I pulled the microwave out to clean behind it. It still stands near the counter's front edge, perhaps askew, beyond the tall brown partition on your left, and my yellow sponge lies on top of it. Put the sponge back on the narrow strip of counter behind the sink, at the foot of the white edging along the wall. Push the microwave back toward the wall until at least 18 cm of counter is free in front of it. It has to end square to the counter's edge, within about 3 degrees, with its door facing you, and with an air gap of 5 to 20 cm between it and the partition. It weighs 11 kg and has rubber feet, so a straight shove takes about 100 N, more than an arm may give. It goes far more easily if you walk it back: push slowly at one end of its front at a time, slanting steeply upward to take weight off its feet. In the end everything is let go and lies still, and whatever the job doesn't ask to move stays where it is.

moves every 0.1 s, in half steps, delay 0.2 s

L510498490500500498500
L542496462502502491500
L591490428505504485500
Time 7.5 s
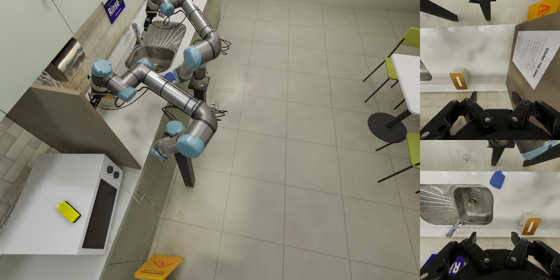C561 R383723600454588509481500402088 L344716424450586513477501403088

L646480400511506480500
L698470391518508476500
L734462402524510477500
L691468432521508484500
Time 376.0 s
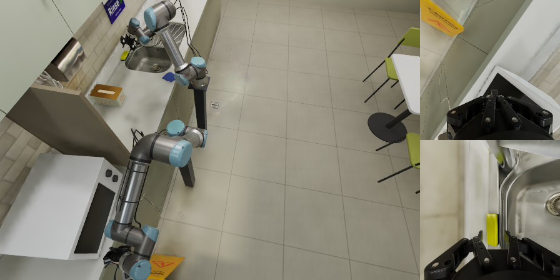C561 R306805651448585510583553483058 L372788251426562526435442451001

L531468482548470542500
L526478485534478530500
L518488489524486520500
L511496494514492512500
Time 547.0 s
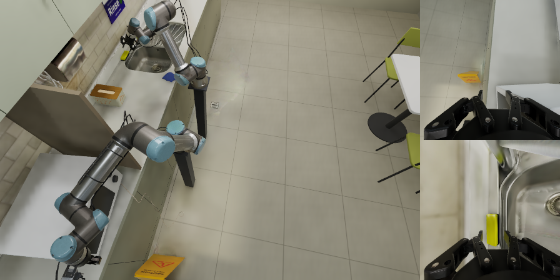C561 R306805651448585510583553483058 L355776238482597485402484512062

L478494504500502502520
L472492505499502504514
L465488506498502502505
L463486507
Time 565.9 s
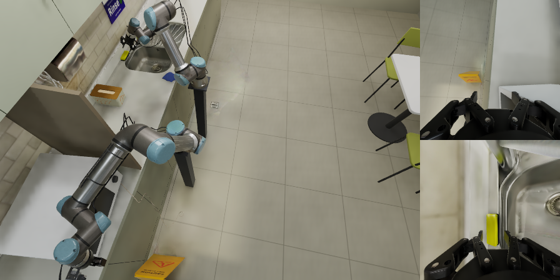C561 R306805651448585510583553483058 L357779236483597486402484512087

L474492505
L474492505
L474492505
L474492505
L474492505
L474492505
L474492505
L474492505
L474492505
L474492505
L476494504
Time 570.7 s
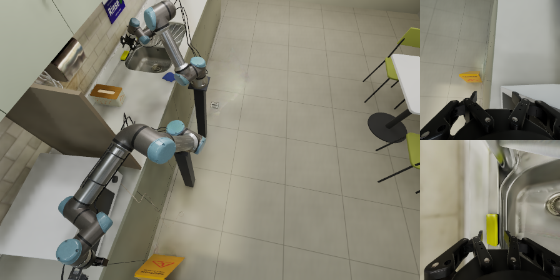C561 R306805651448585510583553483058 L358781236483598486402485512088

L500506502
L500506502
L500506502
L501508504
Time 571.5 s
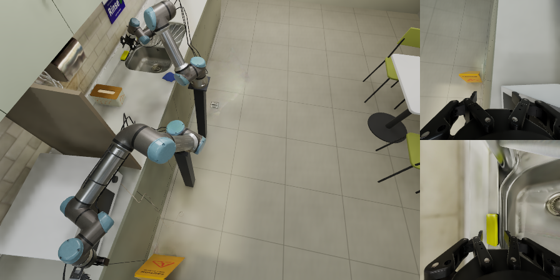C561 R306805651448585510583553483058 L359783237483598486402485512088

L500504502
hold
hold
hold
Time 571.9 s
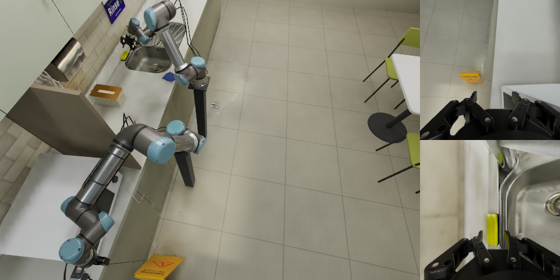C561 R306805651448585510583553483058 L359783237483598486402485512088

L498498500
L492494501499502504500
L490490500
L490492500
L492494499
L496496501
L498496500
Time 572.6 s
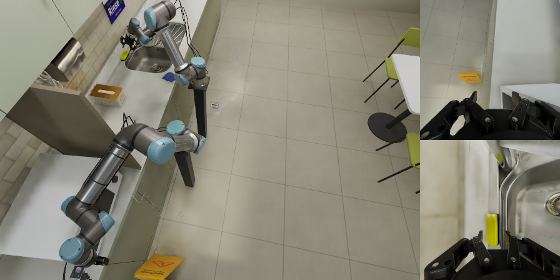C561 R306805651448585510583553483058 L358783237482597486402483512088

hold
L498498500
hold
hold
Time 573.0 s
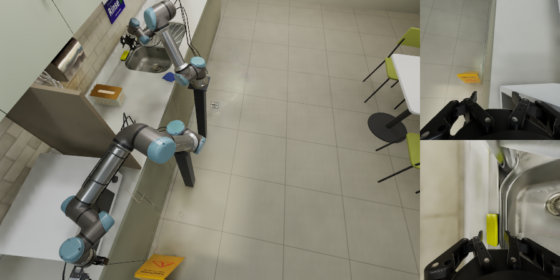C561 R306805651448585510583553483058 L357782237481597485402483513088

L498500500
L498500498
hold
L498500498
hold
L498502500
L498504500
L498504500
L498504500
hold
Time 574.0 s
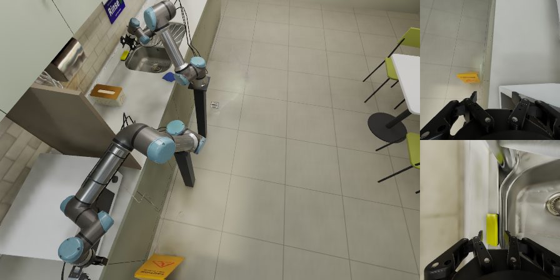C561 R306805651448585510583553483058 L357782237481597485402483513088

L498502500
L496500501
hold
L496498501
L496498501
L494498501
L494498501
L494498501
L492498501
L492498501
L492498501
L492498501
L492498501
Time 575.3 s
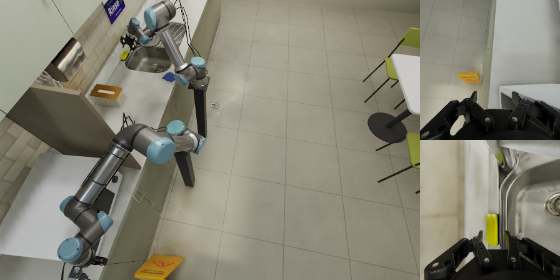C561 R306805651448585510583553483058 L356783237482597486402483512087

L492498501
L492498501
L492498501
L492498501
L492498501
L492498501
L492498503
L492498503
L492498503
L492498503
L492498501
L492498501
L492498501
L490498502
L490496502
L490496502
L490496502
L490496502
L490496502
L490494502
L490494502
L490494502
L488494502
L488494502
L488492502
L488492502
L488492502
L488492502
L488492502
L486492503
L486492503
L486492503
L486492503
L486492501
L486490501
L486492501
L486492503
L486492503
L486492503
L486492503
L486492503
L486492503
L486492503
L486492503
L486492503
L486492503
L486492503
L486492503
L486492503
L486492503
L486490503
L484490501
L484490501
L484490501
L484490501
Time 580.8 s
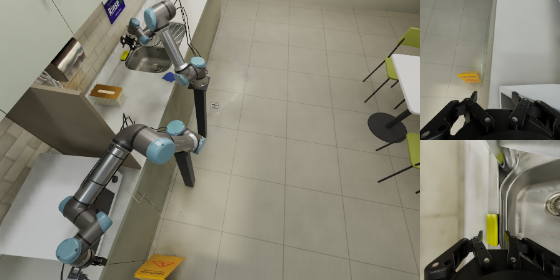C561 R306805651448585510583553483058 L356782237482597486402484512087

L484490501
L484488501
L484490501
L484490501
L482490501
L482488501
L482488501
L482488501
L482488501
L482488501
L482490501
L482488501
L480488502
L480488502
L480488502
L480488502
L480488502
L480490504
L480490504
L480490504
L480490504
L480490504
L480490504
L480490504
L480490504
L480490504
L480490504
L480490504
L480490504
L480490504
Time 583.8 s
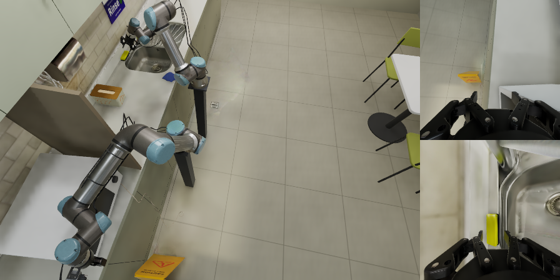C561 R306805651448585510583553483058 L356781236482597486402484512087

L480490504
L480488504
L480490504
L480490502
L478488502
L478488502
L478488502
L478488502
L478488502
L478488502
L478488502
L478488502
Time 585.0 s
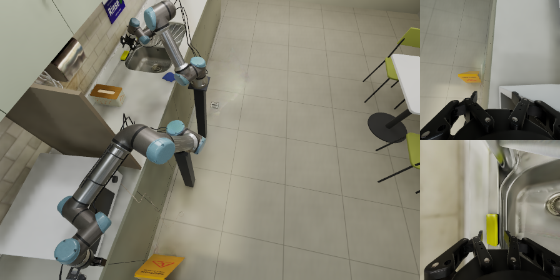C561 R306805651448585510583553483058 L356780236483597486402484512087

L476488502
L476486502
L478488504
L476488504
L476488502
L476486502
L476486502
L476488504
L476488504
L476488504
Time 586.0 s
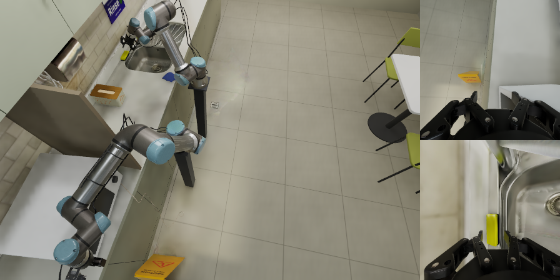C561 R306805651448585510583553483058 L356779236483597486402484512087

L476488504
L476488504
L476488504
L474488505
L474488505
L474488505
L476488504
L476490504
L476490504
L474490505
L474490505
L474490505
L476490504
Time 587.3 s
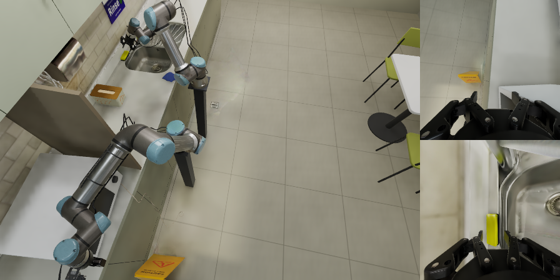C561 R306805651448585510583553483058 L356779236482597486402484512087

L476490504
L476490504
L476490504
L476490504
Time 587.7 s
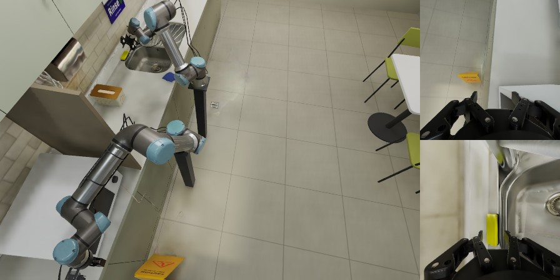C561 R306805651448585510583553483058 L356779236483597486402484512087

L474490505
L476490504
L474490505
L474490505
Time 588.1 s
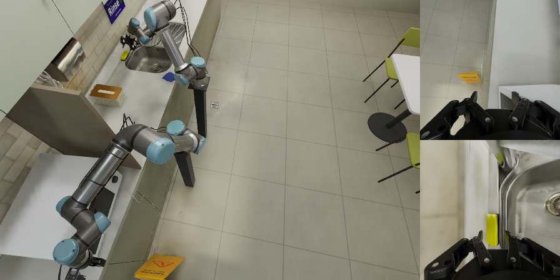C561 R306805651448585510583553483058 L356779236483597486402484512087

L474490505
L474490505
L474488505
L474488505
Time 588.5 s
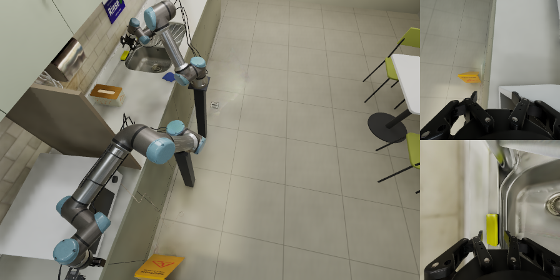C561 R306805651448585510583553483058 L356779236482597486402484512087

L474490505
L474490505
L474488505
L474488505
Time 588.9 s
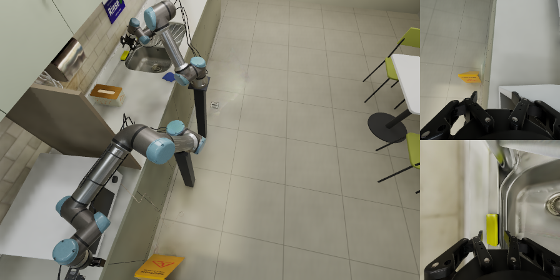C561 R306805651448585510583553483058 L356779236483597486402484512087

L474488505
L474488505
L474490505
L474490505
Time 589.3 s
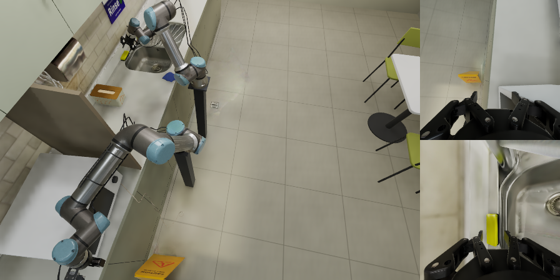C561 R306805651448585510583553483058 L356778236483597486402484512087

L472488505
L472488505
L472488505
L472488505
L474490505
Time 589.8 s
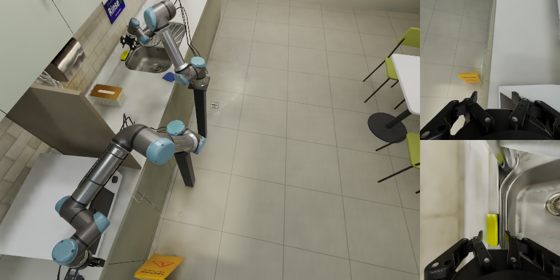C561 R306805651448585510583553483058 L356778236483597486402484512087

L472488505
L472488505
L472488505
L472490505
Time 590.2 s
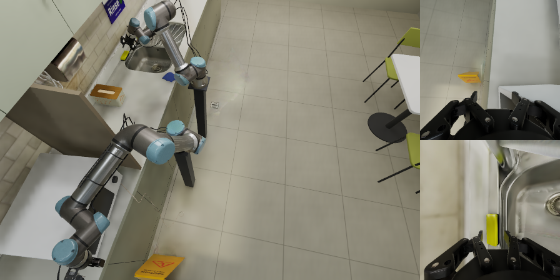C561 R306805651448585510583553483058 L356778236482597486402484512087

L474490505
L474492505
L474492505
L475492507
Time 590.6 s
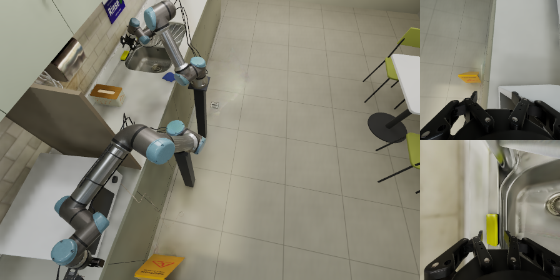C561 R306805651448585510583553483058 L356778236482597486402484512087

L475492507
L474492505
L474492505
L474492505
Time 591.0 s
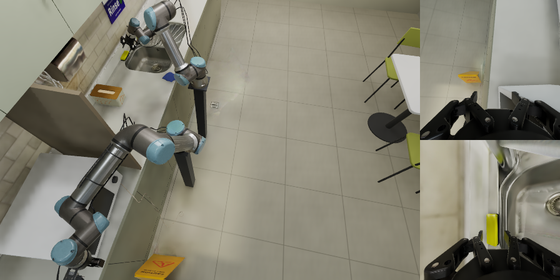C561 R306805651448585510583553483058 L356778236482597486402484512087

L474492505
L474492505
L474492505
L474492505
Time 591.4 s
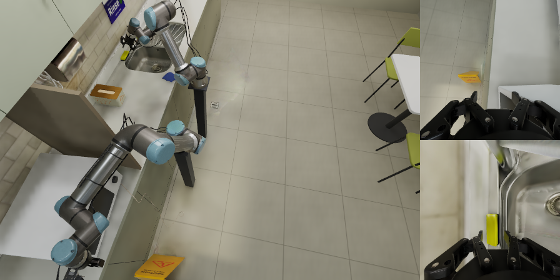C561 R306805651448585510583553483058 L356777236482597486402484512087

L474492505
L474492505
L474492505
L474492505
